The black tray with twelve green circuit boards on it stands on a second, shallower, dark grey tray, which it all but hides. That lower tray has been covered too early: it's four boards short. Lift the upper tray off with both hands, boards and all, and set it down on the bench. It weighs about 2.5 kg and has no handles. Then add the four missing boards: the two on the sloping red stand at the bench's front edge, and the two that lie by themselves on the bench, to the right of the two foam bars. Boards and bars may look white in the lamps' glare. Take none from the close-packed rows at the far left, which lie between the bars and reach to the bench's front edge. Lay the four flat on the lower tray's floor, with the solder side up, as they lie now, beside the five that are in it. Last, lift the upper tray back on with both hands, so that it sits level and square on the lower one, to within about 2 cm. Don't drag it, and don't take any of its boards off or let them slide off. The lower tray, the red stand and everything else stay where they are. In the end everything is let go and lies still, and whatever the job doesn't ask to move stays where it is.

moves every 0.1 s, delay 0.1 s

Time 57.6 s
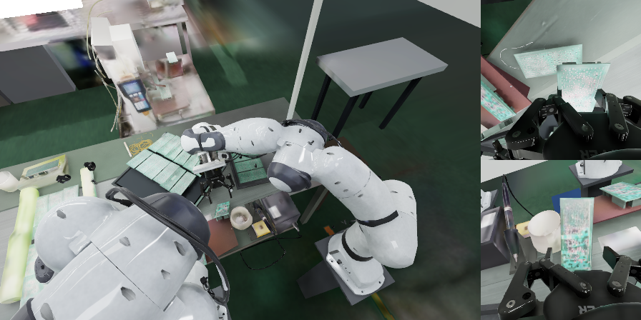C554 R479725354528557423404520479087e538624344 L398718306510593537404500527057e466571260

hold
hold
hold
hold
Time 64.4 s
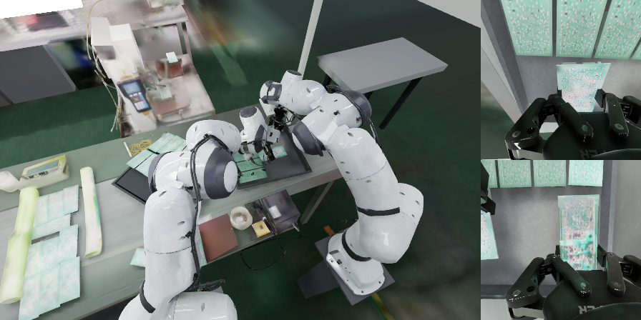C554 R542728466481598493473502596062e561612363 L537726422535593512468500595057e470611320

R501499505e504500503 L509503507500502500490
R502499504501501500490 L510502508
R501499503 L511503508499502500490
L510504506
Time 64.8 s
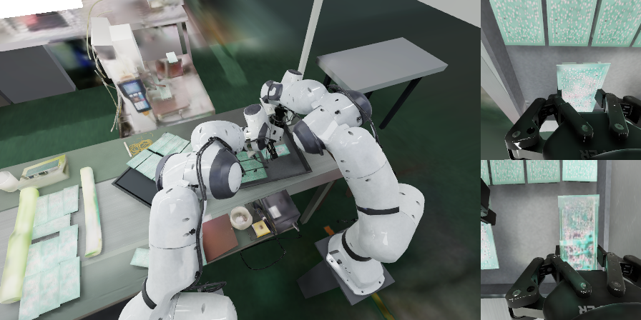C554 R543728468481598494474501597062e562612364 L541727425535593511470500595057e473615322

L506502506500501500490
L507502506
L506503504500501499490
L506503504
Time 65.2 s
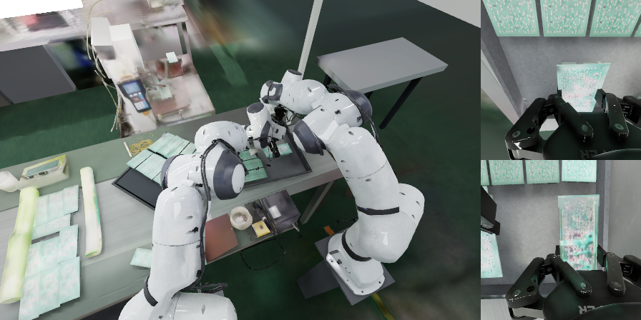C554 R542728468481598494474501597062e562612364 L543727427535593510471500596057e475618323

L506503504500502500490
L508502504
L507503504
L502503503
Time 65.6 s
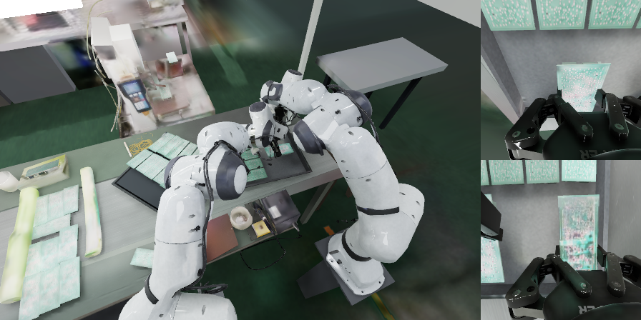C554 R542728468481598494474501597062e562612364 L546727429535593510473500596057e476620324

L500502501
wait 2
L502502500
L501501500
L501501500
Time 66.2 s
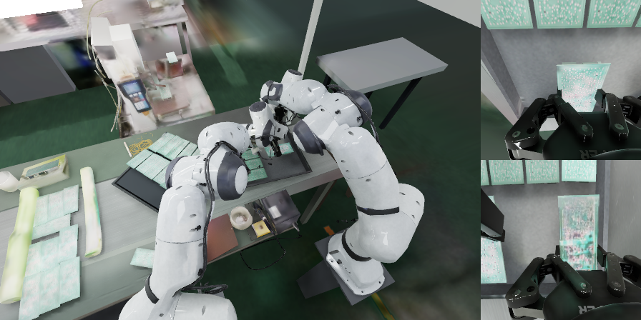C554 R542728468481598494474501597062e562612364 L546728429535593510473500596057e476621324

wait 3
R500505500 L502506498
R499511500 L504511497500501499490
R499515501 L504515496
R498515502501499500490 L502513498
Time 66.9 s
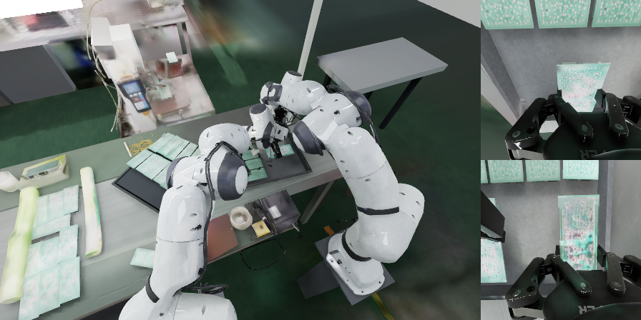C554 R543730468482598494474501597062e562613364 L547731428536593509474500596057e476622325

R498511503 L501510499
R498509502 L500510500
R498510502 L500510500
R499510502 L500510501
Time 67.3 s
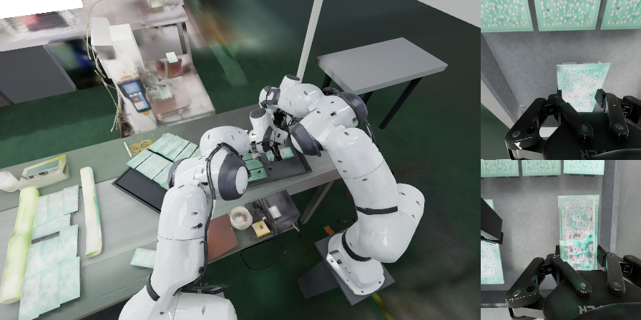C554 R542735468483598495474500596062e561615365 L547735427536593509474501596057e477625326

R499509502 L500508501
R499508502 L500508501
R499506502500500501514 L500505501500500500514
R498505502500500501507 L500503500500500500507
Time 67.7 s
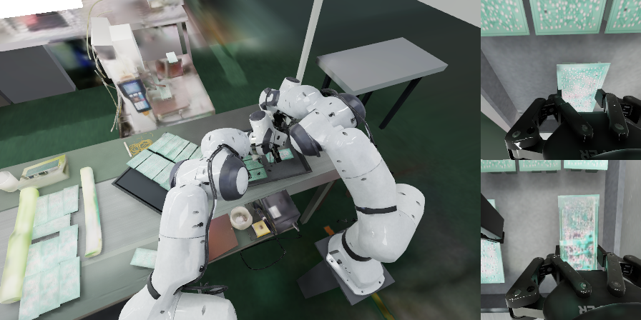C554 R542737468482598495473500596062e561617366 L547738428536593509474501597057e477627326

R498505502500500500507 L500503500500500500507
R499504502
R499489501 L500487500
R499476501 L500475500
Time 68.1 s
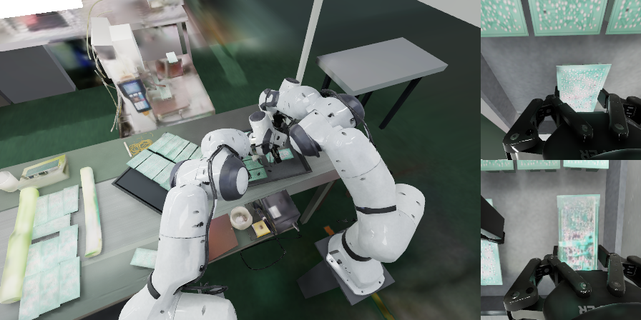C554 R542738468482598495473500596068e561617366 L547738428536593509474500596064e477626326

R496466492 L492466492
R493468484 L483467485
R491483481500497500500 L475482477500501500500
R492495484500494500500 L473493475500503500500
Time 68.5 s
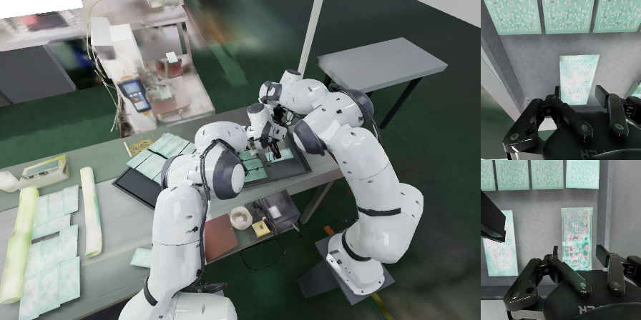C554 R540726465481598495472500596068e562610362 L543726425536593509474500597064e474617322

R495501487500493500500 L474501474500503500500
R494500488500495500500 L474499476500503501505
R492498487500496500500 L473497474500502501505
R493500487500497500500 L474497474500502500500
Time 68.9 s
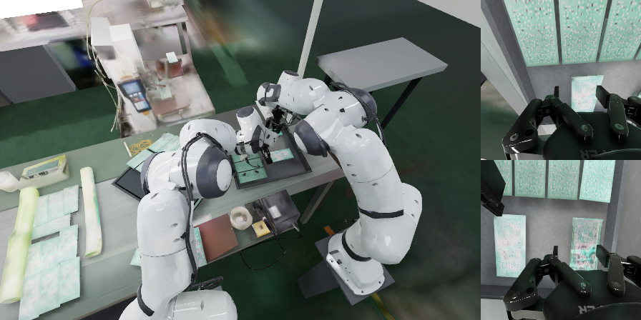C554 R537725460482598493465500594068e561606358 L533725416535593508478500598067e466607318

R495501488500497500500 L473499475
R494500489500497500500 L473499475500502500500
R494499489500497500500 L474498475500502501500
R493500488500496500500e504492496 L474497475500502501500
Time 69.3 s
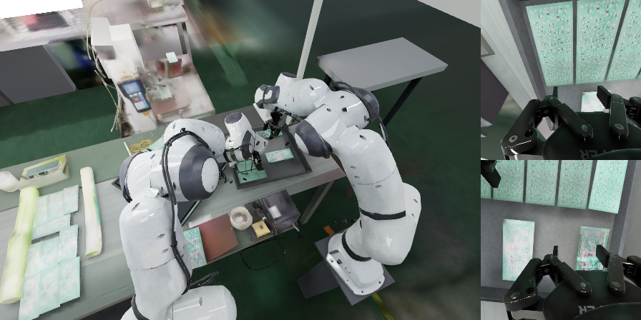C554 R534724455482598492461500592068e560604356 L522724406535593507481500598069e460600312

R493500487500496500500e504492495 L473498475500502501500
R493499487500496500500 L473498475500502500500
R492499484500496500500 L474498475500502500505
R489500480500494500500 L474498474500502500505
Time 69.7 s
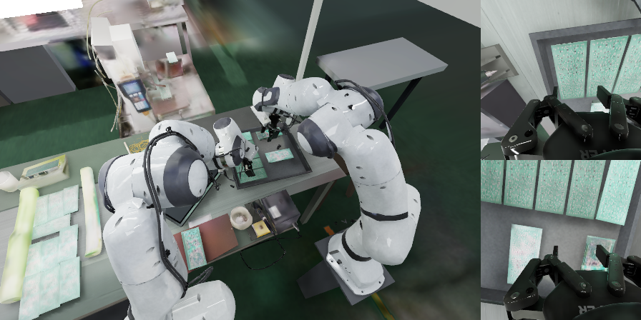C554 R532724451482598491456500590068e561601354 L512724398534594506484500599069e456594306

R488499479501494500500 L474498475500502501500
R486498476500493500500 L473498475
R484498471500492500500 L473498475500502501500
R483499470500491500500 L473498475
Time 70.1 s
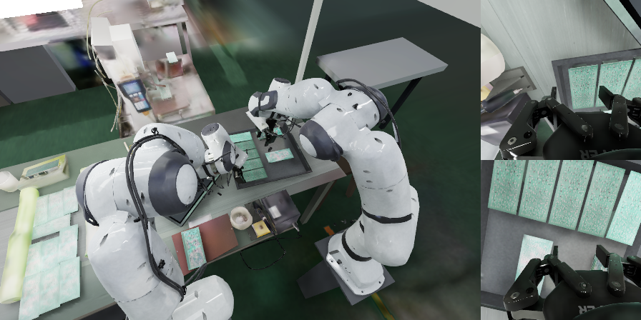C554 R526723440483598489447500585068e561597348 L500723387534594504487500599074e452588298

R484499470501491500506 L474498476500502500500
R484499470500492500506 L474498475500503500500
R484498471500492500500 L474498474
R483498471500491500500 L474497475500502501505
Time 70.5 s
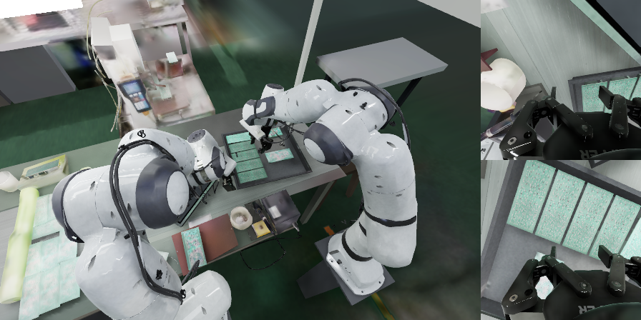C554 R519723429484598487438500578075e561594343 L490722379533594504490500599074e450584291

R484499470500491500500 L474497474500502501505
R484498470500492500500 L474498475499502501500
R483498470501492500500 L473498475
R483498471500491500500 L474498475500502500500
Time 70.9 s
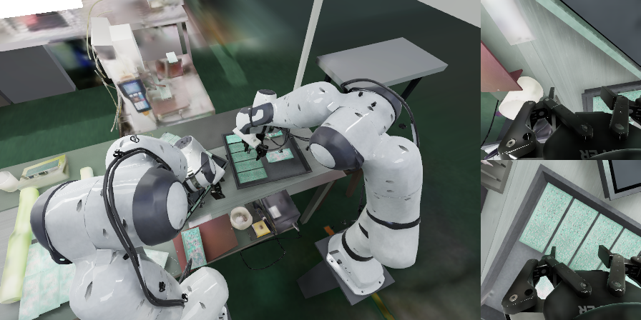C554 R511722415486598485427500568075e562590337 L478721368532595502493500600079e452579282

R484499471500491500500e506493493 L474498475500503500500
R484498472500492501500e506493493 L474498474
R484498471500492501500 L474498476500502501500
R484498470500491500500 L474498475
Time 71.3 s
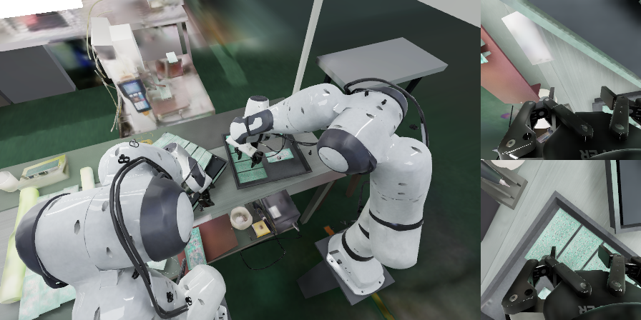C554 R504721403487598483419499558075e564587333 L467720358532595501496500600079e455576276

R482499470501491500500 L475498475500502501505
R483498471500492500500 L474498475500502500505
R484498471500492500500 L473498475499502500500
R484498472500492500505 L473499475499502501500
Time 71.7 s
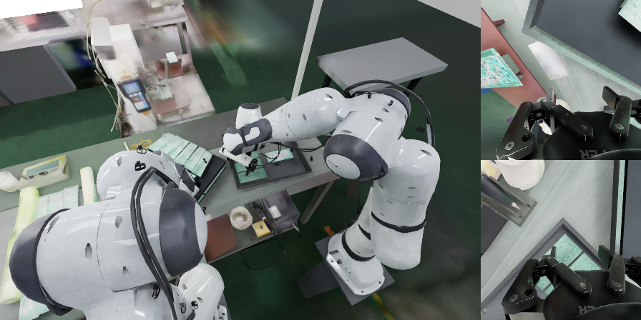C554 R497720391489598482412499547075e564585329 L457720349531595501499499600084e461573270

R483498470500491500505 L474498476500502501500
R484498471500491500500 L474498475500502501500
R483498471500492500500 L474499474500503500500
R484498471500492500500 L473499475500503501500
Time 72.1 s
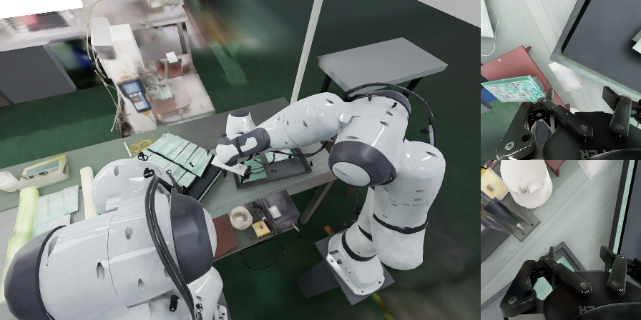C554 R490719380491598481407499537080e564585325 L447719340529596500502500600084e464572266

R484498471500491500500 L473500475499503501500
R483498471500491500500 L474500475
R483498471500492500500 L474501475499502500500
R482498472500492500500 L473502475
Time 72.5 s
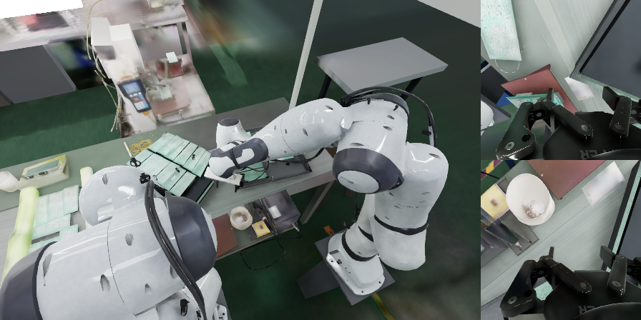C554 R482718366494598480403499523080e563584322 L435719330529596498506500600084e465572264

R483498471500492500500 L474502475500502501500
R483498471500491500500 L474502476
R483499472500491500500 L475503475
R482499472500492500500 L477504477499502500500
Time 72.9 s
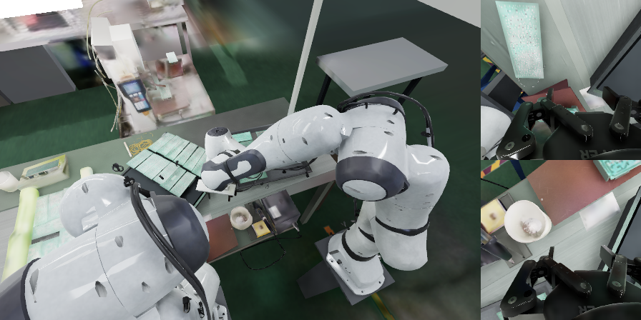C554 R475717353496598479401498510080e562584318 L424720320528596498508500600084e463572262

R482500472500491500500 L479505480
R482499471500491500500 L480505482500502500500
R482499471500492499505 L480505483
R482499472500492499505e492505499 L482505484500502501500
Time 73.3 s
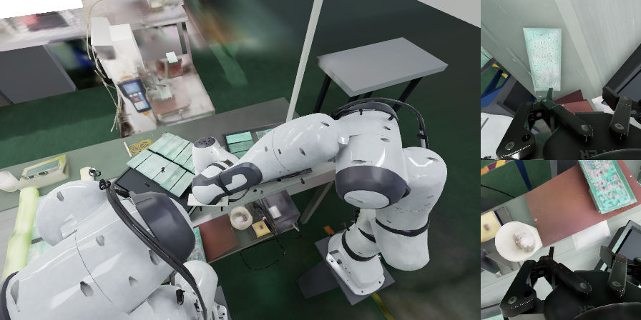C554 R468717341498598479400497497080e560585315 L415722313528596497511500599084e459572262

R483499475500492500500e493505500 L486505486
R483499475500491500500 L486507486
R483499474500490500500 L486508485500501501500
R481499471500490499500 L485509485500502501500
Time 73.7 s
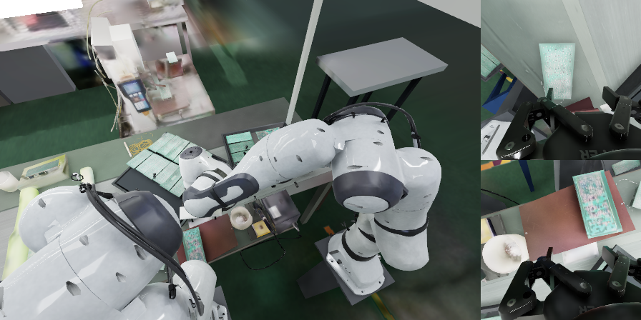C554 R462716330501598479401497484085e557587314 L409724307526596497513500599084e455572262

R483503472500491500500 L491512489
R486505477500492500500 L495514492
R487505480500494500500 L496515493
R489503484500495500500 L496511493
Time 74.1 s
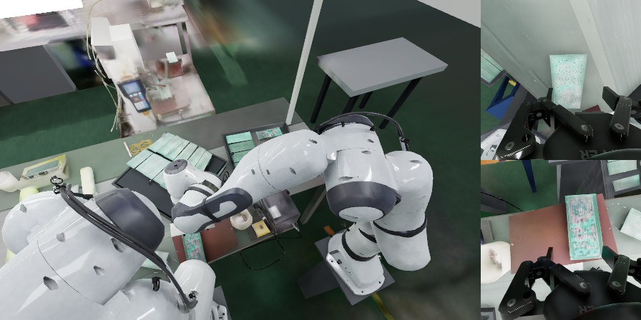C554 R455717318503598479404497472085e553590311 L406728303526597496514500599084e449573262

R494502491 L498506495
R497505495 L500503498
R497508495 L501502499
R496509493 L501502499
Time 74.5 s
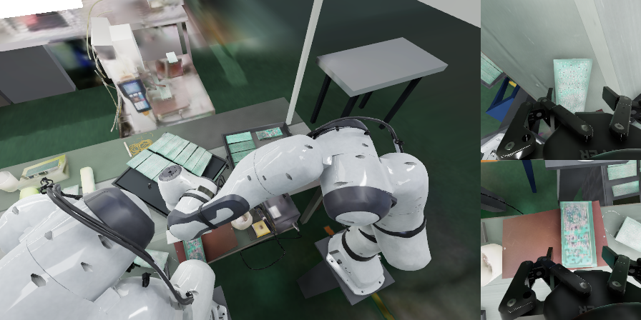C554 R453718314504598479405497469085e551592310 L405731302526597496514500599084e446574263

R495508493 L501502499
R496506495 L501502499
R497506495 L501502499
R497505496
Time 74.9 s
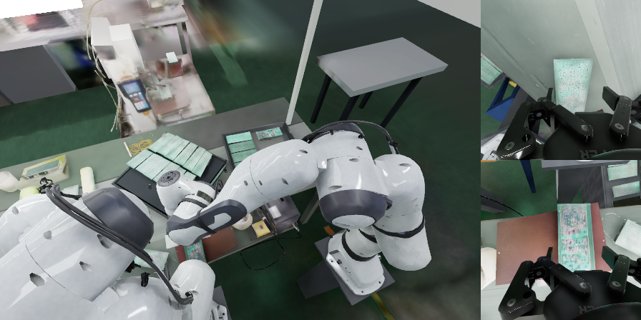C554 R452721312504598479405497468085e550593310 L405731302526597496515500599084e446574263

R498504497
R498504498
R499504499
R499503499
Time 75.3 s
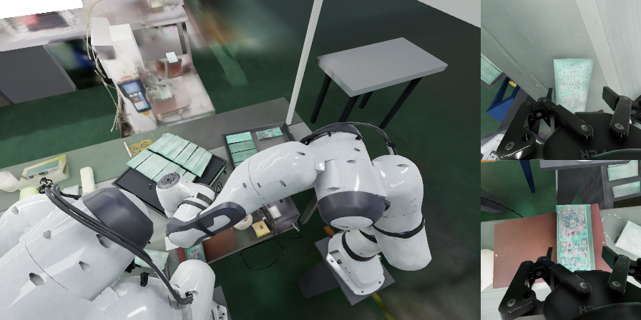C554 R452722311504598479405497468085e549594309 L405731302526597496514500599084e446574263

hold
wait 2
R500505499
R502509498500501500500
R502512498
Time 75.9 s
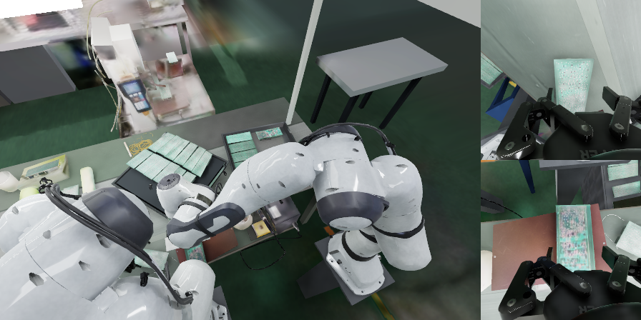C554 R452723311504598479405497469085e548594309 L405731301526597496514500599084e446574263

R501511497
R500509497 L501504497
R500509498 L501508494
R500508499 L502511494
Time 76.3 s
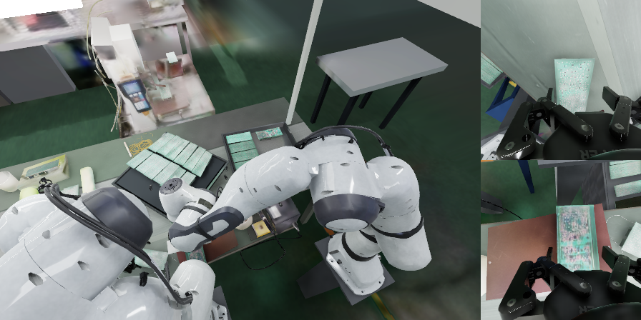C554 R453727310504598479405497470085e547596309 L406732301526597496514500599084e445574263

R500507499 L502511497
R500505498500500500460 L502510500
R500503499500500500460 L502509500
R500501500500500500460 L502508500
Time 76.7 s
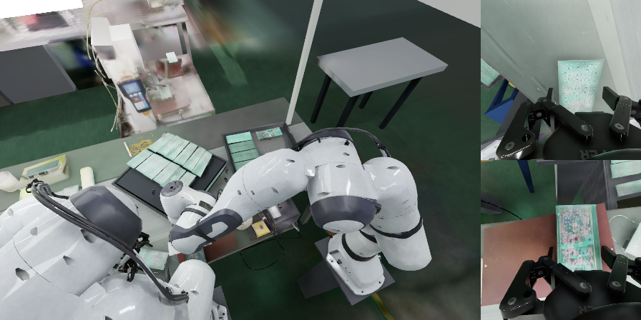C554 R453730310504598479405497470077e546597309 L407737300526597496514500599084e441576264

R500501500500500500460 L502507500
R501501500500500500460 L501505500500500500460
R501501500500500500460 L500503500500500500460
R501489500500500500460 L499501500500499500460e495501495
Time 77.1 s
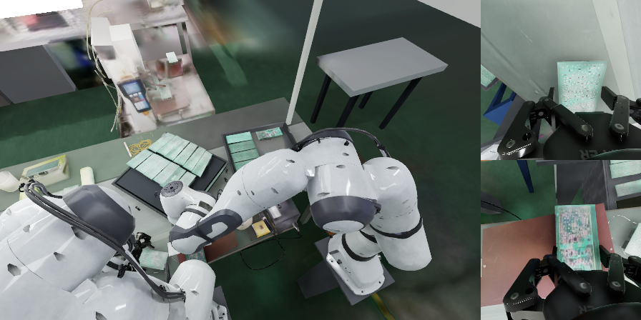C554 R452730309504598479405497470070e546597309 L408739300526597496514500599075e438577265

R501476500 L499500500500500500460e495501494
R505465507 L499500499500500500460
R510464514 L500500500500500500460
R510477514500501499490 L500500500500500500460
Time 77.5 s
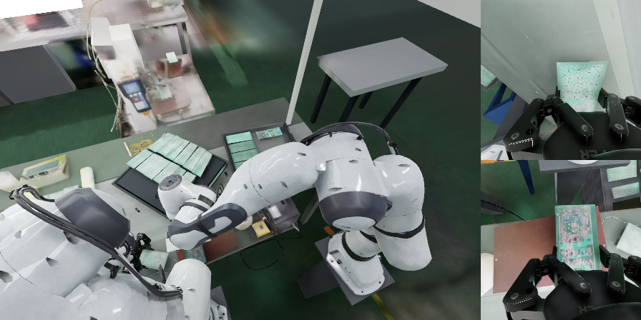C554 R453721311503598479405497470070e550593309 L407739300526597496514500599062e438577263

R512489517499506500490 L501485502
R514495521499510501490 L503470503
R519495527498511502490 L505458504
R512493516499507501490 L505472501
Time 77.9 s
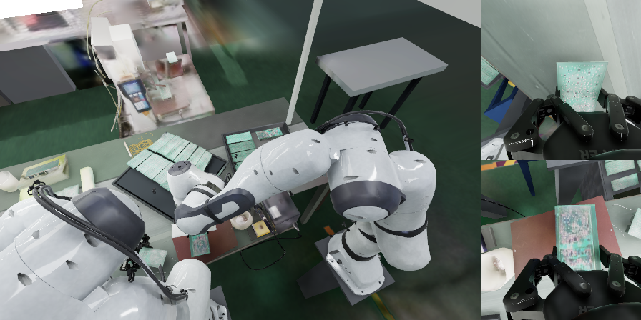C554 R459717320501597477402497480070e555588311 L407732301525597496514500599062e444575263

R511494515499506501490 L512485510500499499490
R513497519499508501490 L518490519500498499490
R520496530498509501490 L523483527500498500490
R521493530498509502490 L524482526499497500490
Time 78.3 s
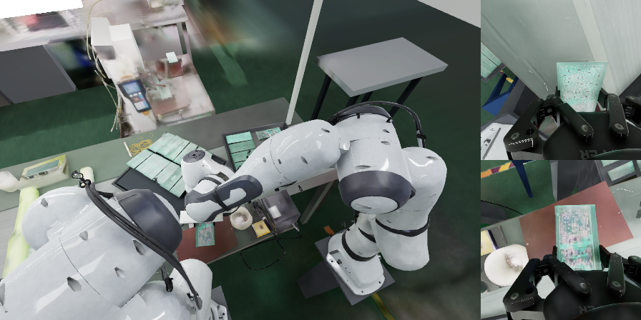C554 R465715328498597476401496491070e560585314 L413725306526597497513500599062e457572262

R519493527498509502490 L524487524499497500490
R518495525498509501490 L522492524
R518495527498509501490 L522491525500498500490
R518495528498509501490 L523490524
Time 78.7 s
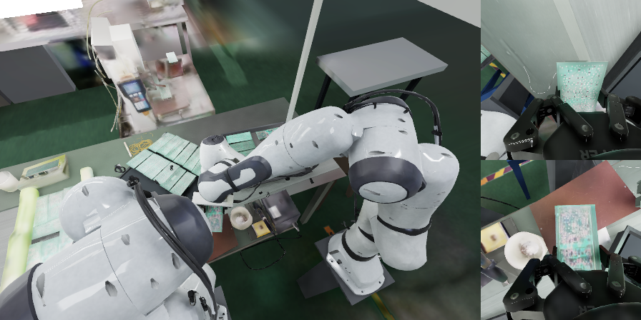C554 R473714340493596473400494505070e566582317 L422720317525597497510500600062e465572262

R519495526498509502490 L523490524500498500490
R519495526498509502490 L524491524499497500490
R518494527498509501490 L525493523
R518495527499508501490 L524493523499498499490
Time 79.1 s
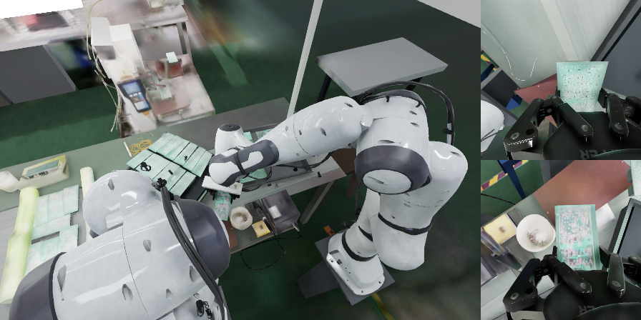C554 R481712352488595472402493519070e570580320 L431717327526597498506500600062e470572262

R518494527498508501490 L525494523
R518495526498509501490 L526495523500498500490
R518495527498509501490 L526497522500497500490
R518496527498509501490 L526497522e496500502
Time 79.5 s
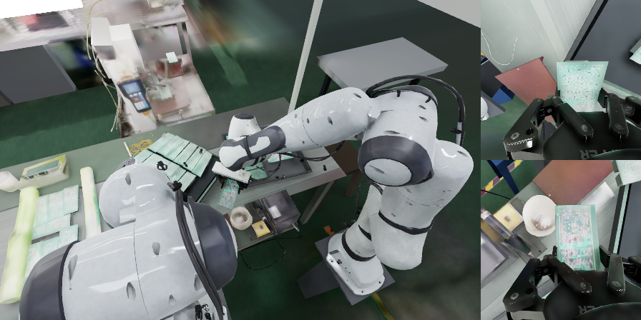C554 R489711364484595472405493532070e574579323 L442714337526597499504500600062e471572263

R518497527498509502490 L527498522499497500490e492500504
R518498527498509502490 L526499522499497500490
R518499527498509501490 L526500521500498500490
R518500527498509501490 L526500521500498500490
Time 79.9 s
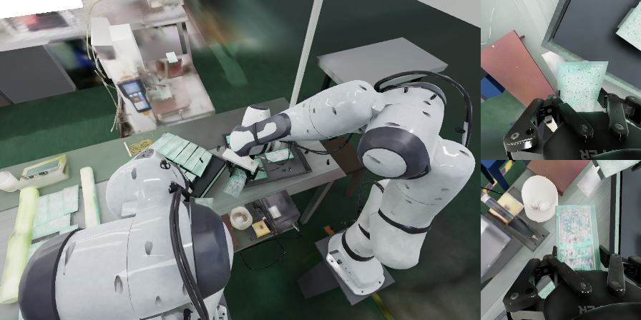C554 R497711376478594472411493545070e576578325 L453714346526596500500500600062e469572264

R517500527498508501490 L528500521500497500490
R517502528498508501490 L528500520
R516503528498509501490 L527500520499498501490
R515503528499509501490 L527501521499498501490
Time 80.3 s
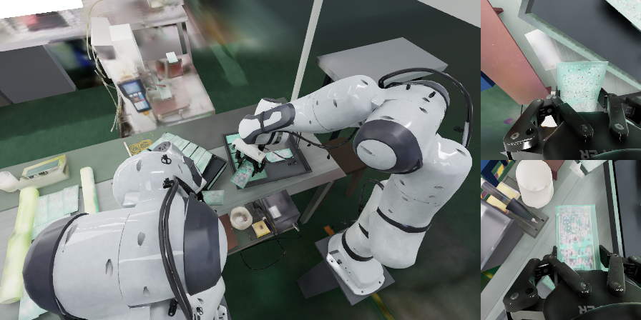C554 R505712387474593473418493557070e577579329 L464714354526596501497500600062e466573268

R517504528498508501490 L527500522500498500490
R517504528498509502490 L527500521500497500490
R516506528498509502490e500505515 L527500520
R517506528499508501490 L528500521499498501490
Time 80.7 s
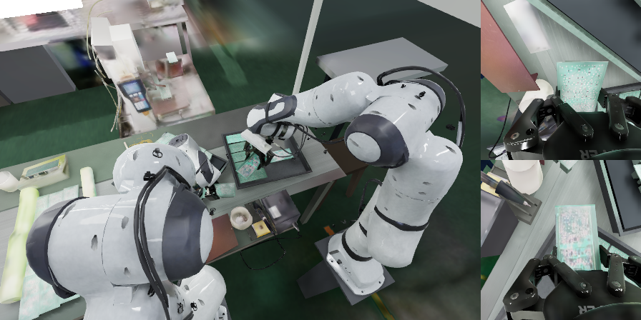C554 R513714399469592474426494567070e576580333 L475714363526596502493500600062e461574273

R515505529498508501490 L528500521500498500490
R515505528498509501490 L527500521500498500490
R516506528498509501490 L527500521500497500490
R517506529499509501490 L527500522
